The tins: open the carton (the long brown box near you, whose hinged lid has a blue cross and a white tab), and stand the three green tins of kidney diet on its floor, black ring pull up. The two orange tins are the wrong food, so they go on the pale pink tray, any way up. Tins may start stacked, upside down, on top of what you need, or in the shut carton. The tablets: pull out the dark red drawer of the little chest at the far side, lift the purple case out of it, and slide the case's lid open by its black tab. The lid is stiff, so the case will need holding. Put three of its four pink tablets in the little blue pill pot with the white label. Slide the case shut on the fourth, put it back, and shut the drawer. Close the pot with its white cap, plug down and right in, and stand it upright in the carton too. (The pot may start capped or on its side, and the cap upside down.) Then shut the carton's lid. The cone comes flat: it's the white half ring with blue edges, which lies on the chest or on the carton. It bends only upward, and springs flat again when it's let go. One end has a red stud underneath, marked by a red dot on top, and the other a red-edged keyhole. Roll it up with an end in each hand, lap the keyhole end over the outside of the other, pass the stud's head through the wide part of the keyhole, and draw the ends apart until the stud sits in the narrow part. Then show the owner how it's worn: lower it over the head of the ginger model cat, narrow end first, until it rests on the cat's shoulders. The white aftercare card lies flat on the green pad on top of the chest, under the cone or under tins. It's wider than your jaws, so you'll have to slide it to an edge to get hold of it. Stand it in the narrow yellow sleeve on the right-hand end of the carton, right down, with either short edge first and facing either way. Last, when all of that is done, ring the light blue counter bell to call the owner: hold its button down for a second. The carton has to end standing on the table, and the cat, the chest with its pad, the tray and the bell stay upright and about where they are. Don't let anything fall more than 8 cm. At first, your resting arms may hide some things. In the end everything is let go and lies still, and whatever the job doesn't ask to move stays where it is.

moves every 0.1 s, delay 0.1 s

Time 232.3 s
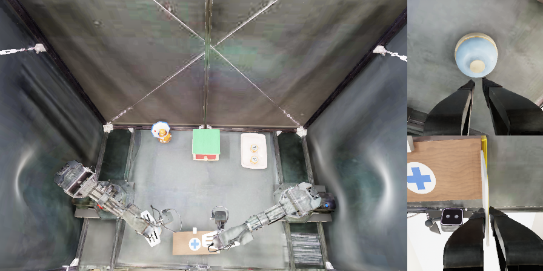C564 R520779256499600500600501503003 L443796268500600500549500413007

R505506502
R504506502
R504506502
R503505501
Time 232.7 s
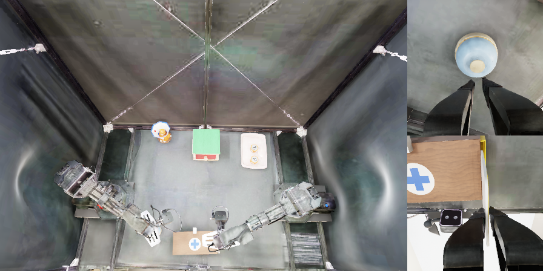C564 R521780256499600500600501503003 L443796268500600500549500413007

R503503500
R501502500
hold
hold
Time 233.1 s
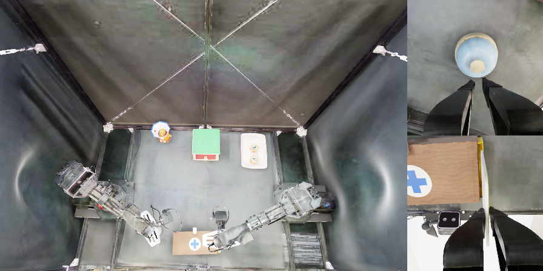C564 R521780256500600501600500503003 L443796268500600500549500413007

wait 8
R500503500
R500506500
R500507499
R500509500
R499510499
R499509500
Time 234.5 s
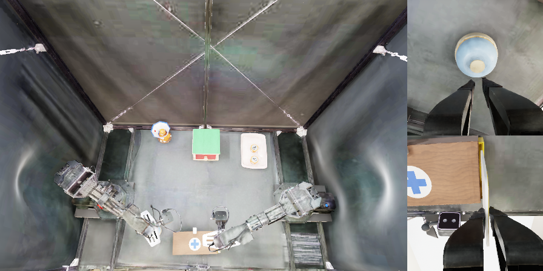C564 R521782256499600500600501503003 L443796268500600500549500413007

R500510500
R500511500
R501509500
R500510501
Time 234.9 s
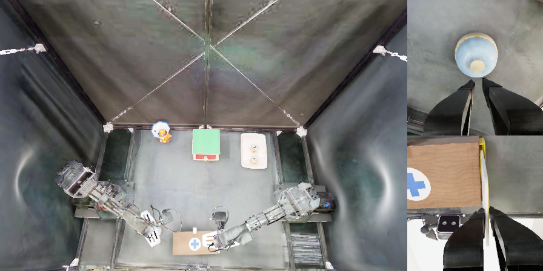C564 R521784256499600500600501503003 L443796268500600500549500413007

R501511500
R500511500
R500511501
R500511501
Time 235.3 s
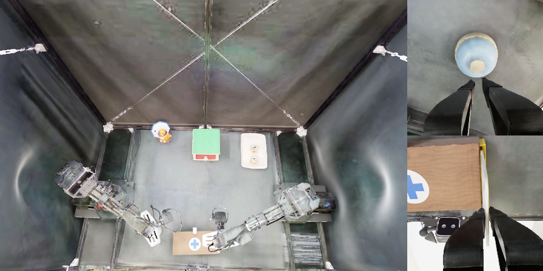C564 R521786256499600500600501503003 L443796268500600500549500413007

R500511500
R501512500
R501513500
R501512499
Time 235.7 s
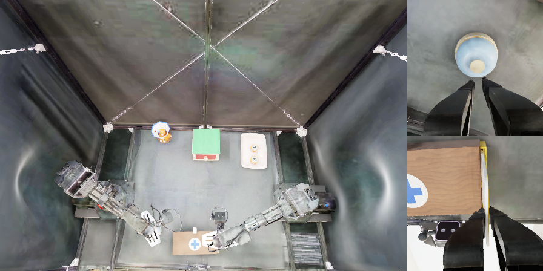C564 R521789256499600500600501503003 L443796268500600500549500413007

R500511500
R501512500
R501511500
R501510500
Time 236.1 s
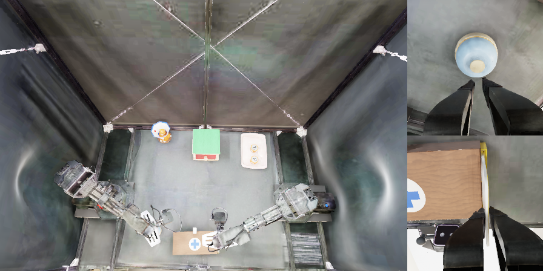C564 R521792256499600501600501503003 L443796268500600500549500413007

R501511499
R500509499
R501507500
R500500500500500500499
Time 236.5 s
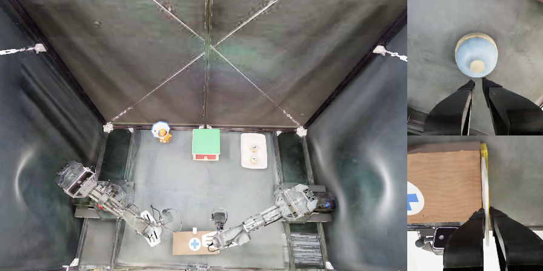C564 R521793256499600500600501503003 L443796268500600500549500413007

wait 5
R500501500500500500529
R500501500500500500529
R500501500500500500520
hold
hold
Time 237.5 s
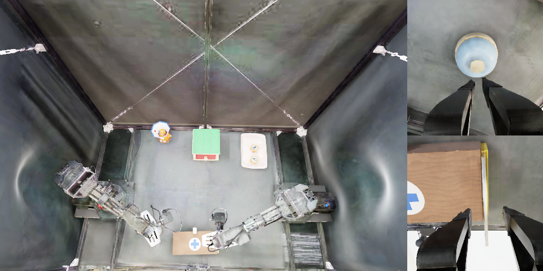C564 R520793256499600500600501503030 L443796268500600500549500413007

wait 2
R498482499499500501500
R496464498499500503500
R504456507499501503500
R513457515
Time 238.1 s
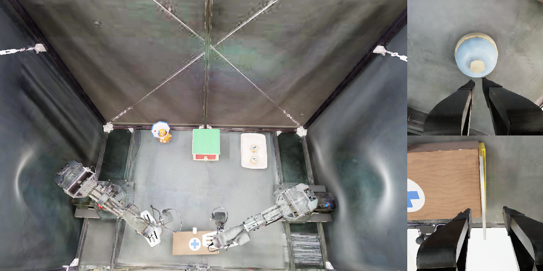C564 R521789257499600501600501503030 L443796268500600500549500413007

R521468518500500501500
R526480516500499499500
R518489509
R509494504
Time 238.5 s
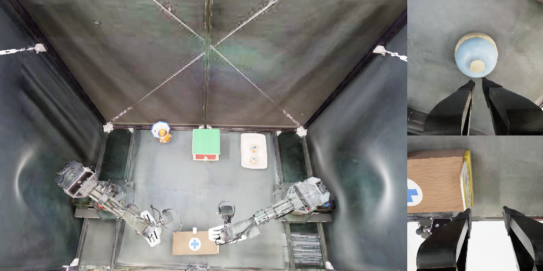C564 R528779262499600500600501503030 L443796268500600500549500413007

R503497501
R501497500
R501496501
R501496501
R500497500
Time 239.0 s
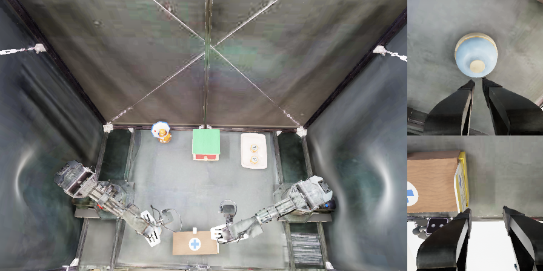C564 R529779262499600500600501503030 L443796268500600500549500413007

hold
hold
hold
L497510502501500501493
L495521505502500502493
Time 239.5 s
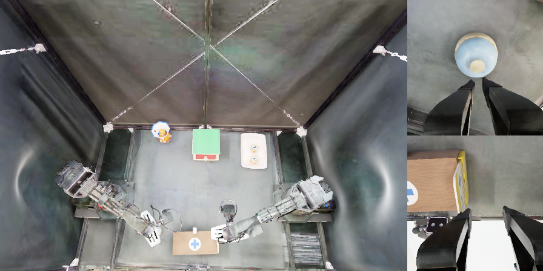C564 R529778262499600500600501503030 L444796268500600500549500413004

L494524504
L495521504
L499514501500500500500
L502510499499500499500
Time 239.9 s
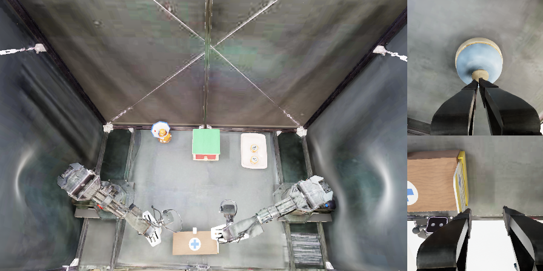C564 R529778262499600500600501503030 L443802268500600501549501413000

L501506499
L498505501
L496505502
L496505502
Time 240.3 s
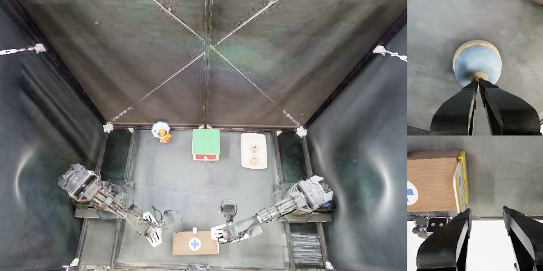C564 R529778262499600500600501503030 L445803268502600500549499413000

L497504502
L496504502
L496503502
L496503502
L497502501
L497502501
L496503501
L497503502
L497502502
L497503502
L497503502
L497502501
L497502502
L498502502
L497502501
L499488500500500500500
L503473497499500498500
L504464497
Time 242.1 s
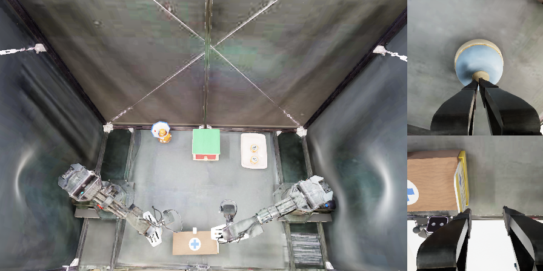C564 R529778262499600500600501503030 L444802268501600500549500413000

L506461496498500497500
L502468498499500499500
L498475500501500501500
L499484500
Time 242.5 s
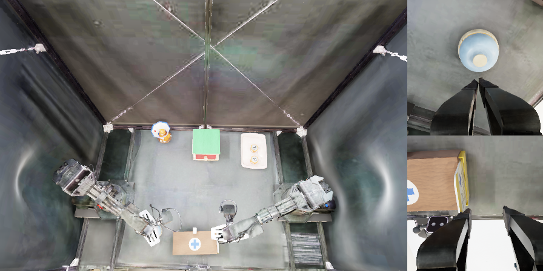C564 R529778262499600500600501503030 L443792269500600500550500413000

L502489498
L504493497
L504493497
L504494497
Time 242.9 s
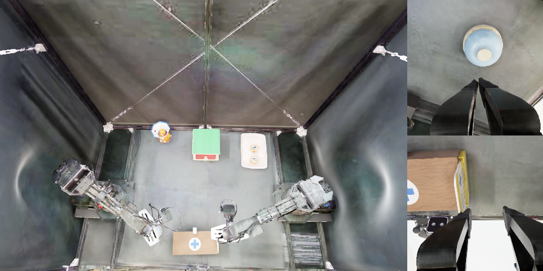C564 R529778262499600500600501503030 L442790269498600502550502413000

L505494496
L503495498
L502497498
L501498499
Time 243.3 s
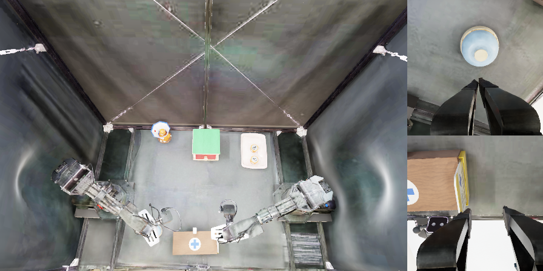C564 R529778262499600500600501503030 L443789269500600501550501413000

hold
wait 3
L500500500500500500540
L500500500500500500540
L500500500500500500535
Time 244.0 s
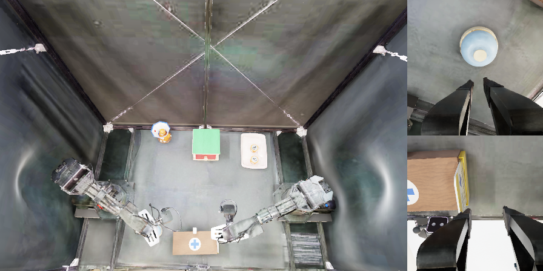C564 R529778262499600500600501503030 L444788268500600501550501413019

L500500500500500500516
L500500500500500500505
hold
hold
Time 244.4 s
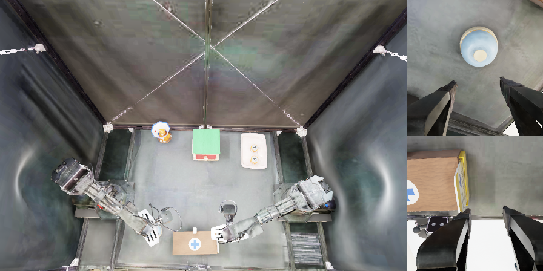C564 R529778262499600500600501503030 L444788269500600501550501413045

hold
hold
hold
hold
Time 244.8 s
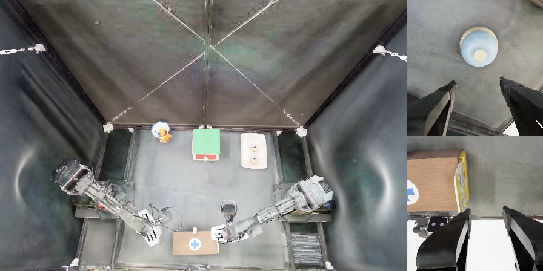C564 R529778262499600500600501503030 L444788269500600501550501413045

hold
hold
hold
hold
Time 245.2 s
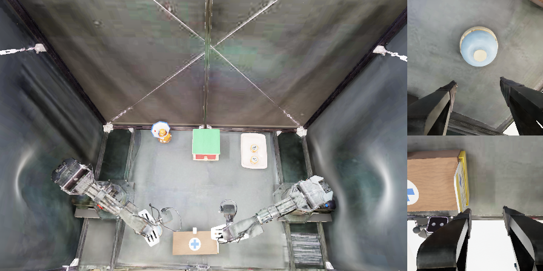C564 R529778262499600500600501503030 L444788268500600501550501413045

hold
hold
hold
hold
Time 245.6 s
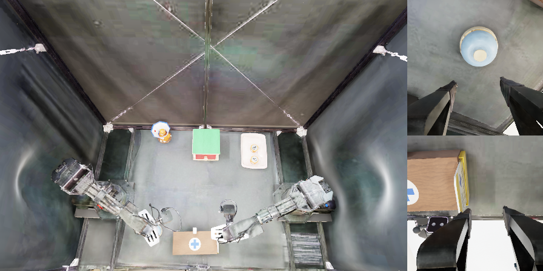C564 R529778262499600500600501503030 L444788268500600501550501413045

done
